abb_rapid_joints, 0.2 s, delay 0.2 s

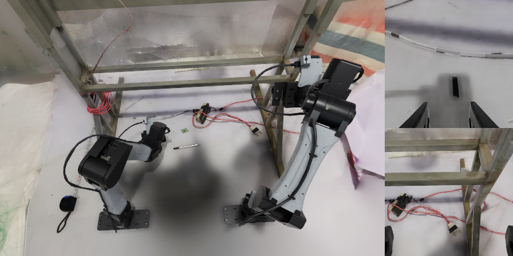R joints -31 76 113 -76 -25 -19, 285 -339 440, 82 0 -57, 0 -100 0, 98. L joints -27 103 38 23 -31 -25, 397 150 46, 80 18 -57, 22 -98 -1, 35. Camera -138 -32 927, 52 -1 -85, -4 -100 -2
T_ROB_R: MoveAbsJ [-30.8,76.0,113.0,-76.3,-24.8,-18.9], vmax, fine, tool0;
T_ROB_R: g_MoveTo 98.2;
T_ROB_L: MoveAbsJ [-26.7,103.0,38.2,22.8,-31.3,-24.7], vmax, fine, tool0;
T_ROB_L: g_MoveTo 34.9;

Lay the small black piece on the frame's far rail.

T_ROB_L: MoveAbsJ [-24.2,109.9,43.4,25.6,-28.2,-22.0], vmax, fine, tool0;
T_ROB_L: g_MoveTo 34.7;
